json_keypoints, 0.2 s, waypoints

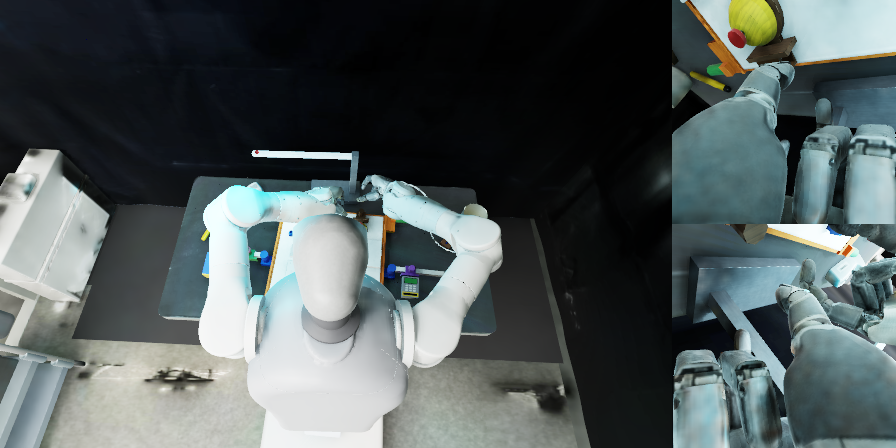R 577 -101 125, 6 53 -85, -96 28 10, 45, tips -51 -70 200, -47 -126 201, -24 -78 97, -3 -79 92, 16 -86 81. L 523 -29 106, -4 -30 -95, 97 21 -10, 36, tips -47 76 195, -45 121 195, -24 80 99, -4 81 93, 14 86 82. Camera -173 -13 1281, 47 1 -88, 2 -100 1
{"right": {"points": [569.8, -164.7, 226.6, 608.4, -110.4, 121.6, 546.1, -92.3, 128.3], "thumb": [-51.4, -69.9, 200.5], "index": [-47.5, -125.8, 201.2], "middle": [-24.4, -78.2, 97.2], "ring": [-3.2, -79.0, 91.8], "little": [15.8, -85.6, 81.4]}, "left": {"points": [527.8, 7.2, 220.2, 550.4, -22.7, 102.9, 496.4, -34.6, 108.7], "thumb": [-47.1, 75.9, 195.2], "index": [-45.2, 120.5, 195.5], "middle": [-23.9, 80.0, 98.7], "ring": [-4.3, 80.9, 92.9], "little": [14.5, 86.0, 82.5]}}

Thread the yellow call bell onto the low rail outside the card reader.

{"right": {"points": [531.1, -153.0, 220.4, 563.9, -113.3, 107.8, 507.3, -90.9, 115.9], "thumb": [-51.0, -70.7, 200.4], "index": [-47.4, -125.6, 201.1]}, "left": {"points": [529.5, 62.0, 216.5, 553.9, 42.1, 97.0, 496.3, 33.1, 101.1], "thumb": [-46.7, 76.8, 194.9]}}
